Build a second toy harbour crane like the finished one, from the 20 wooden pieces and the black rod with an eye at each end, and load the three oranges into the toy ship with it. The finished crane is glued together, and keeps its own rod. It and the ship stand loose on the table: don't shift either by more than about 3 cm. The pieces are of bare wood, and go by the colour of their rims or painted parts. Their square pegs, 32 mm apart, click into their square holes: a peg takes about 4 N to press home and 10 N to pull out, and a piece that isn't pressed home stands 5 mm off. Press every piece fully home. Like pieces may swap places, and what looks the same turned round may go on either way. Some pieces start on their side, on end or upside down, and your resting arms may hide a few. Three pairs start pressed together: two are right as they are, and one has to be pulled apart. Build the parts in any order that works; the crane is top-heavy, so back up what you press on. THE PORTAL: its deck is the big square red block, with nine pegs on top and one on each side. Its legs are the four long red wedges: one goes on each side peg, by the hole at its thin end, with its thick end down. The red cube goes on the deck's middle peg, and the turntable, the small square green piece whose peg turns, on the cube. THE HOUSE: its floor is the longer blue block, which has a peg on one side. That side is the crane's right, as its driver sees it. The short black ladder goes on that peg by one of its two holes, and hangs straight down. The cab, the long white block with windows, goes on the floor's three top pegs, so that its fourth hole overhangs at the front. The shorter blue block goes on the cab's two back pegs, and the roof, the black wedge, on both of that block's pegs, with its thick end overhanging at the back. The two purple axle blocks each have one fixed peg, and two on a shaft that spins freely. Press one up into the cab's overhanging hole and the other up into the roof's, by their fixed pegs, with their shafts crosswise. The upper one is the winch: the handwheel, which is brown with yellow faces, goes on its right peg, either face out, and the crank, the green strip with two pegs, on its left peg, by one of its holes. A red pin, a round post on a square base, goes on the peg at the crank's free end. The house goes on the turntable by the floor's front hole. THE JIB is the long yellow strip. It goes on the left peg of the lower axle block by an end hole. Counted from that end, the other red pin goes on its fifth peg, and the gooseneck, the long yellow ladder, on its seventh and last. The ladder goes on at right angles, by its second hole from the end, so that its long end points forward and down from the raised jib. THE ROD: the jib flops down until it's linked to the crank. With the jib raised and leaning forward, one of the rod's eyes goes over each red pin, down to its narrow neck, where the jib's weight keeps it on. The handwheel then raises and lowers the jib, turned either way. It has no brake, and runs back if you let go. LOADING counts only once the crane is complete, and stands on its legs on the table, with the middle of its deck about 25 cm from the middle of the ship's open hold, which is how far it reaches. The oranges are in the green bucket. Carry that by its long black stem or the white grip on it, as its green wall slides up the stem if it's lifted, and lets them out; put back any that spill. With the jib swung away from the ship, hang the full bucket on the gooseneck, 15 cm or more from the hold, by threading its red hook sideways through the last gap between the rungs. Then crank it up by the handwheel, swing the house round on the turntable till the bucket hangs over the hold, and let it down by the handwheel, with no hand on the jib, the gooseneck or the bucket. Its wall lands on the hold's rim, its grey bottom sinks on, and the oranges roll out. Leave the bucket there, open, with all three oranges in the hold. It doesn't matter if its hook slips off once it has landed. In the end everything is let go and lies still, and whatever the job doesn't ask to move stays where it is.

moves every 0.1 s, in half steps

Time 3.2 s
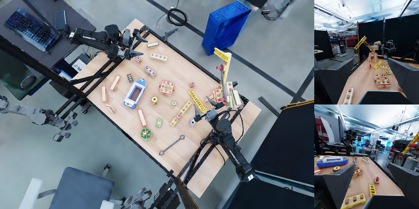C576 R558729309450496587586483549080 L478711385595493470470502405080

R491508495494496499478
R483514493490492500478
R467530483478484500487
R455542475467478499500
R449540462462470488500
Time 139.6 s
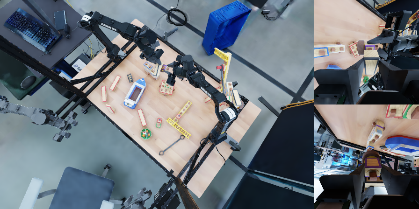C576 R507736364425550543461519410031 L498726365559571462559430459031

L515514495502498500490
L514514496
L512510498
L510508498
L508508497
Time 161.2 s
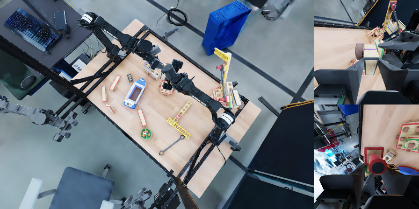C576 R514731359488567573466567434031 L505733364580551468513434426031

R500482490
R501486494 L501502504
R499494496 L501504504
R500494498 L501506504
R500496498 L498506502
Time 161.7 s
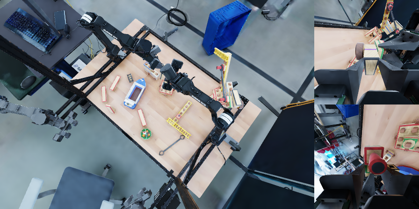C576 R514730358489568573466566433031 L505732363580550467512433427031

L500504502
L500504502
L500504502
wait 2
R500500500500500500519
R498502502500500500519
R498504502502498502517 L498504502
R500506502 L499496496
R503496493 L499496496
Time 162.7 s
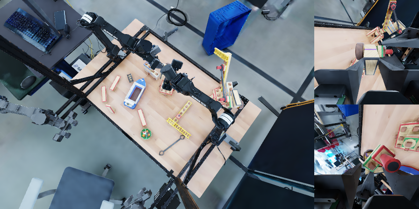C576 R514730358488567573466566434049 L505734364580551469514434426031

R505486483
R506472465
R509460454
R510454448
R509456446500500498500
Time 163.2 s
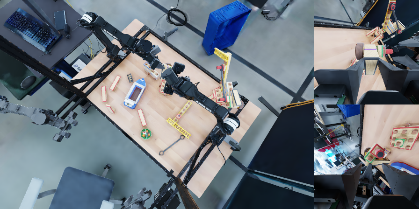C576 R515721348488567573466567433049 L505733364580551469513434426031

R502474447499492484500
R494490450499482472500
R484514452499470454500
R480532455499462441500
R479540455500456435500
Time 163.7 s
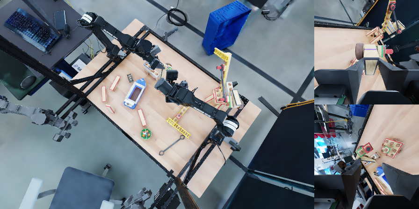C576 R512722336495571570506571429049 L505733364580551469513434426031

R479538455498454436500
R480532455500454435500 L501500496497500505490
R480530455500454435500 L503498491495500505490
R482528454500452435500 L505496471479496520490
R484526454500452435500 L507494454465494532490
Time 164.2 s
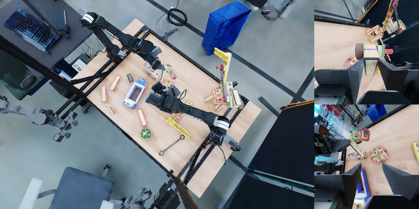C576 R507730324506571570568548445049 L506733360576554465520428433031

R484522454502452435500 L508494436453490548490
R485520456502452435500 L506498426448488557490
R487516458502452435500 L502506423451484563490
R489516457502454435500 L498516425454480564490
R487512458502456439500 L497530430458478566490
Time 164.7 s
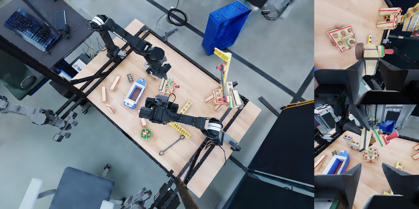C576 R503735313514565575598500481049 L507735342551569449565430471031

R487512459501458441500 L495538432462476567490
R491506471501468455500 L491544435468476568490
R495504481501478469500 L490546439472476565490
R497502492500490486500 L491536457479480548490
L493526471487486532490
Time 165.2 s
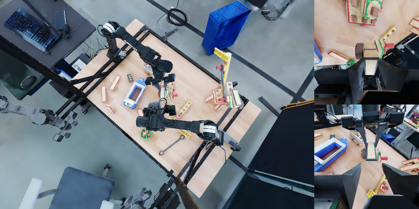C576 R502736307516560578596472502049 L504745328526575439595468501031

L498510486496494515490
L499504496
hold
hold
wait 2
R502506510
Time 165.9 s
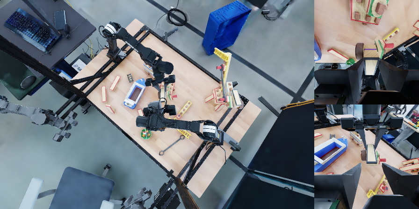C576 R502736307516560578596471502049 L504745327523576439596472503031

R505512519
R507522533500500502500
R509528541
R509530541
R508526535
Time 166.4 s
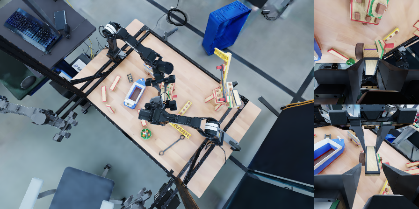C576 R504742316516561578596472502049 L504746327523576439596472503031

R504516522
R502510514
R501504504
hold
hold
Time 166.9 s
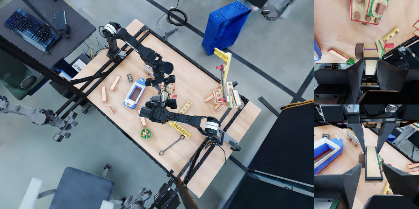C576 R504744318516561578596472502049 L504746327523576439596472503031

hold
R500498502498500502460
R500498500498500502460
R500500500500500500464
R500500500500500500470
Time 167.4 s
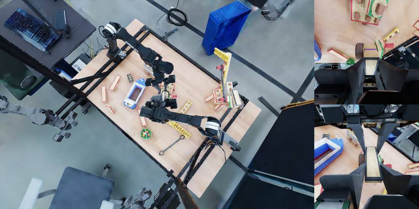C576 R504744318516561578596473502031 L504746327524576439596472503031

R500500500500500500470
R500500500500500500470
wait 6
L500500500500500500519
L500498500500500500519
L500500500500500500517
hold
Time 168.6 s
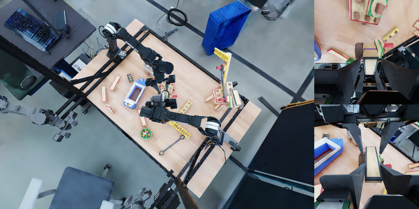C576 R504744318515561577596473502031 L504745327524576439596472503049

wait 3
L498496502
L497492507
L491474520
L489462530
L477442522496504499500
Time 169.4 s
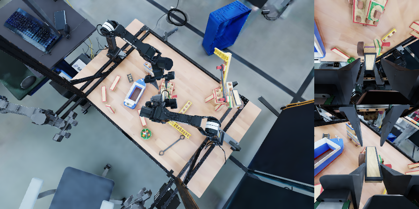C576 R504744318515561577596473502031 L503740331524575439596472503049

L469426509494506499500
L450410482489512496500
L437400464487516494500
L422402454483520495500
L413408453481520495500
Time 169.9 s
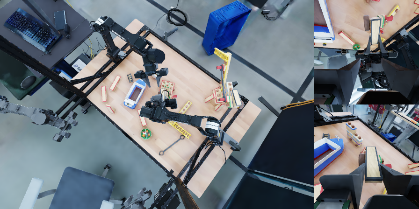C576 R504744318515561577596473502031 L488717325518567428595468494049

R502496502 L406426456479522495500
R505490503498502502490 L401438461479524497500
R520460509495502509490 L423462476484520499500
R535432515490504516490 L445480485489514498500
R554406522490506524490 L475494494496506499500
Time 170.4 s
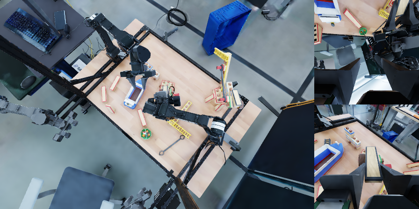C576 R509735320512566574598480501031 L470706317507556418592464484049

R569396525490508528490 L489498498
R572404545498514537490
R573420561503520542490
R565448591513528542490
R560468610521534543490
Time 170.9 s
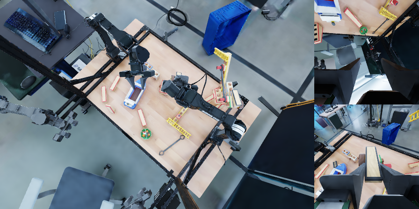C576 R526715336503566576598514484031 L469705317507556418592464484049

R552490623524534539490
R549502628526532534490
R525514628525518526490
R504520627524504520490
R464526613520482509490
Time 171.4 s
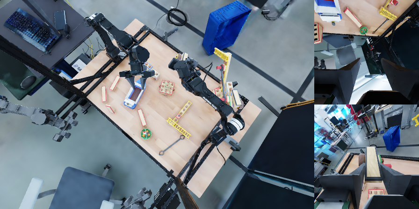C576 R533718368501549587587542475031 L469705317507556418592464484049

R433532600518466499490
R401536577516452489490
R386536561516446485490
R375540542519442481490
R371542531521440480490
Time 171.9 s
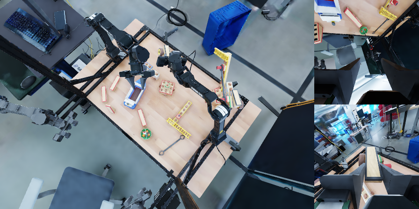C576 R507729385468539586592532520031 L469705317507556418592464484049

R368546513525438480490
R371546505529438479490
R375548492533440480490
R384550482536442482490
R416536483528458487490
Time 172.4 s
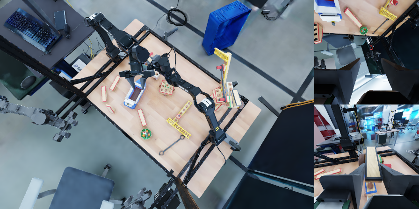C576 R477742384432528568572506569031 L469705317507556418592464484049

R443526485519470493490
R475508494510486496490
R494498499
hold
hold
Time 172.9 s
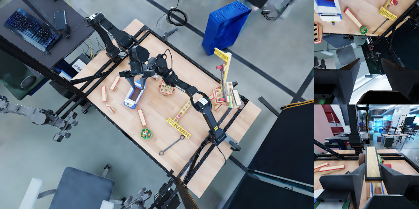C576 R472745383426526563565501576031 L469705317507556418592464484049

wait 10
R509502503
R512506502
R519514505
R521522505
R514528502
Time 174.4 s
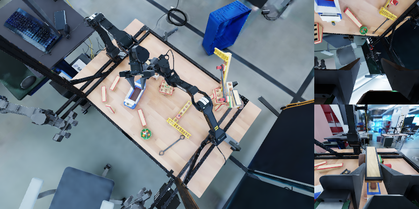C576 R476748384427526563566501576031 L469705317507556418592464484049

R508530501
R504526499
R504524497
R504518497
R504516497
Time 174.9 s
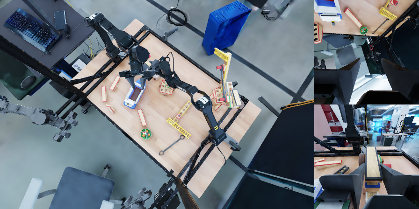C576 R477753383427525563565501576031 L469705317507556418592464484049

R502514500
R502512500
R500508500
R500506500
R500506500
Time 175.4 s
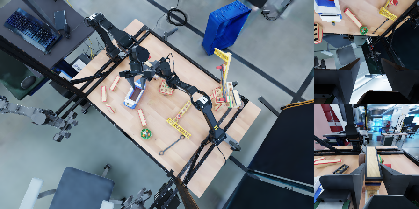C576 R477755383427526563565501576031 L469705317507556418592464484049

hold
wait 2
R500504500
R500504500
R502508498
R502512498
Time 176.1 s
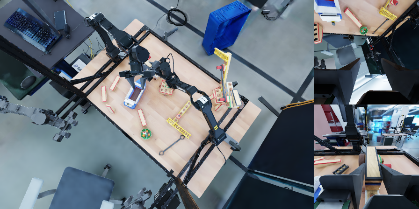C576 R477755383427525563565500576031 L469705317507556418592464484049

R502518498
R502520498
R502520498
R502520498
R502518498
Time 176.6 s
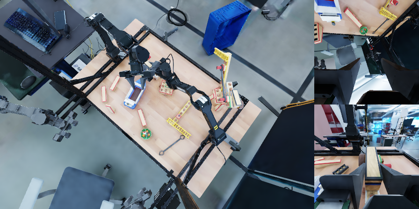C576 R477756383426523564565500576031 L469705317507556418592464484049

R502516498
R502516498
R502516498
R502516498
R502516498
R502516498
R502516498
R502520498
R502522500
R502524498
R502524498
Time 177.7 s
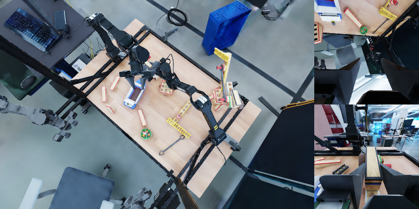C576 R477756383426522563565500576031 L469705317507556418592464484049

R502522498
R502522498
R502522498
R502520498
R502520498
R502520498
R502520498
R502522498
R502520498
R502522498
R502524498
R502524498
R504530497
R504532497
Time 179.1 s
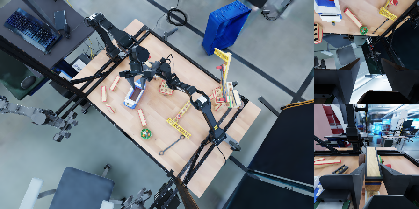C576 R477756383426521564565500576031 L469705317507556418592464484049

R501528496495502497490
R501526496495502497490
R504528497495502495490
R504524497495500497490
R504522497
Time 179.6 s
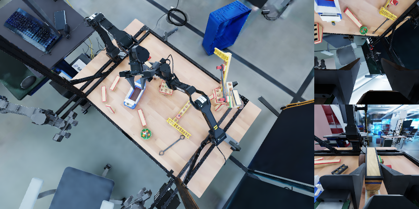C576 R477757383426521564566500576031 L469705317507556418592464484049

R504522497
R504524497495500495490
R504524497495500495490
R502520498
R504524497
R504520497
R504522497
R504522497
R504526497
R504528497
R504530497
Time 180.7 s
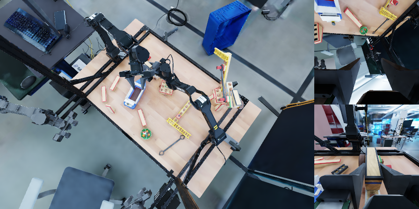C576 R477757383426521564565500576031 L469705317507556418592464484049

R501530496
R501528496
R501528496
R504526497
R504528497
R504526497
R501528496
R504528497
R504528497
R504528497
R504528497
R504526497
R504528497
R504528497
R504528497
R504526497
R504526497
R504528497
R504524497
R504522497
R504516497
R504512497
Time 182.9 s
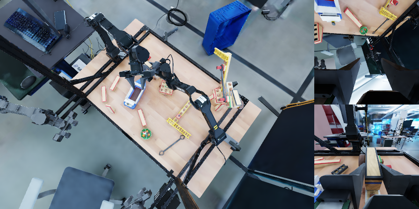C576 R477757383426521564565500576031 L469705317507556418592464484049

R502508500
R502502500
R502502500
R502504500
R500506498
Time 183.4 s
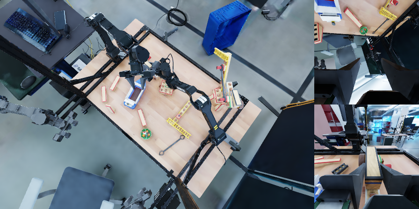C576 R477757383427524563565500576031 L469705317507556418592464484049

R500506498
R500506498
R502508500
R502508500
R500508498
R502504500
R502504500
R500504498
R500504498
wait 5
R500504500500500500519 L487512492505508495500
R500504500500500500519 L471524486511516490500
R504502497500500500517 L444548477521536480500
R506490497 L423568472530552473500
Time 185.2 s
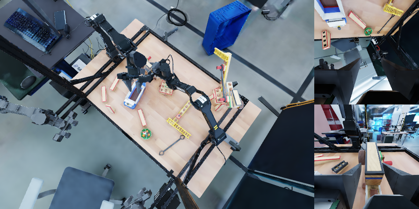C576 R478760382427527563565501576049 L461712314499564423584459465049

R518482483 L407576477533562468500
R532482475 L402574483533566466500
R545474466500500498500 L402568494529570467500
R551468463499498494500 L403566502527572469500
R557458462497490482500 L407562511525574470500
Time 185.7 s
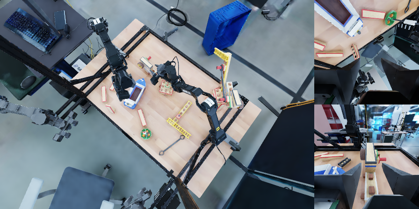C576 R488754375427530562565499576049 L436729312480584450534458416049

R561456462493484471500 L410558517526574472500
R575462451490478463500 L415554524522574474500
R583478438485472460500 L418550530520576476500
R589504423482468464500 L425548536521576478500
R588522415481468469500 L427546540521578478500
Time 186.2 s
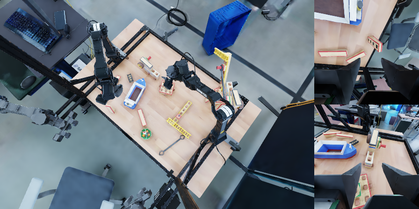C576 R508750359430559540544493589049 L415742320476595483465475410049

R575540415480470479500 L434546543519578483500
R564548423483474484500 L438546544519578483500
R543540442489482492500 L445554549520578485500
R526528463493488495500 L447560551520580487500
R510510486 L458572551521576491500
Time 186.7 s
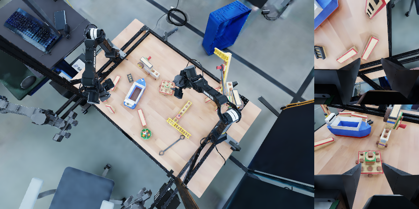C576 R520760344432571520528500596049 L400755332487598513413495451049

L464580552521572491500
R499494504 L476568542515552493500
R498494502 L487550531510536496500
R496494503 L496522513504516499500
R498496502 L499508504
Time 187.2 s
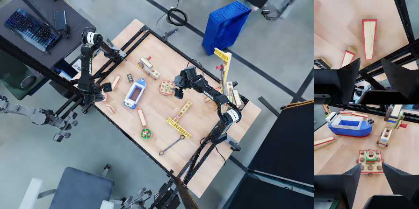C576 R520760344432570519527500596049 L396767340496597525401500484049

hold
hold
hold
hold
R492508501 L501512504
R484516503 L501522508
